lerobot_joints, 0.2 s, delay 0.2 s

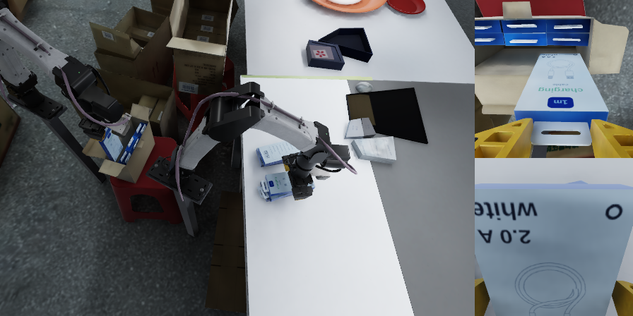R joints -64 117 85 -60 0 -12, 165 -643 48, -1 2 -100, -78 -63 0, 86. L joints -89 108 78 -63 0 -12, 10 -19 68, 0 6 -100, -97 -23 -1, 40. Camera -275 -604 865, 46 17 -87, 47 -88 7
{"right_j1.pos": -63.6, "right_j2.pos": 116.5, "right_j3.pos": 84.8, "right_j4.pos": -59.9, "right_j5.pos": 0.5, "right_j6.pos": -12.3, "right_grip.pos": 91, "left_j1.pos": -88.7, "left_j2.pos": 108.4, "left_j3.pos": 77.9, "left_j4.pos": -63.3, "left_j5.pos": 0.4, "left_j6.pos": -11.5, "left_grip.pos": 42}

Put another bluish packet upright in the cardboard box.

{"right_j1.pos": -63.6, "right_j2.pos": 115.1, "right_j3.pos": 83.9, "right_j4.pos": -59.5, "right_j5.pos": 0.3, "right_j6.pos": -13.2, "right_grip.pos": 92, "left_j1.pos": -88.7, "left_j2.pos": 108.4, "left_j3.pos": 77.9, "left_j4.pos": -63.3, "left_j5.pos": 0.4, "left_j6.pos": -11.5, "left_grip.pos": 37}
